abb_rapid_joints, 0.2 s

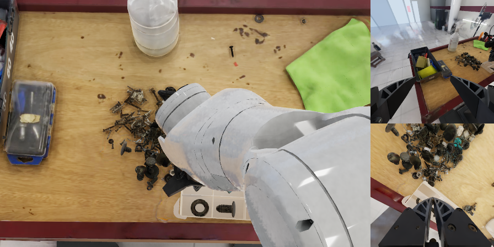R joints 46 -104 -69 -111 165 31 1, 293 -60 61, -9 -6 -99, 62 -79 -1, 1. L joints 130 -62 -167 -128 -15 49 -82, 259 414 233, 75 -30 -59, -39 -92 -2, 90. Camera 162 -24 918, 26 0 -96, 2 -100 0
T_ROB_R: MoveAbsJ [46.1,-103.5,-68.6,-110.9,165.4,31.4,0.7], vmax, fine, tool0;
T_ROB_R: g_MoveTo 1.5;
T_ROB_L: MoveAbsJ [130.0,-62.4,-167.2,-128.5,-15.4,48.9,-82.5], vmax, fine, tool0;
T_ROB_L: g_MoveTo 89.8;

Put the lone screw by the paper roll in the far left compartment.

T_ROB_R: MoveAbsJ [45.3,-103.9,-68.7,-110.7,165.8,30.5,0.2], vmax, fine, tool0;
T_ROB_R: g_MoveTo 0.0;
